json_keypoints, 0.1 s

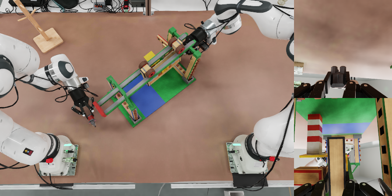R 494 -158 205, -59 76 -25, -79 -61 0, 32. L 175 349 67, -72 -38 -58, 47 -88 0, 30. Camera -87 15 1036, 35 1 -94, -1 -100 -1
{"right": {"points": [565.3, -249.4, 234.6, 514.5, -141.7, 204.5, 473.5, -173.5, 204.6]}, "left": {"points": [261.4, 394.8, 136.8, 186.6, 327.1, 67.1, 163.2, 371.4, 67.1]}}

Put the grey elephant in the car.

{"right": {"points": [565.4, -249.6, 234.8, 502.3, -151.5, 204.7, 486.2, -164.0, 204.7]}, "left": {"points": [302.8, 408.4, 161.2, 224.5, 352.0, 89.2, 214.9, 369.5, 88.7]}}
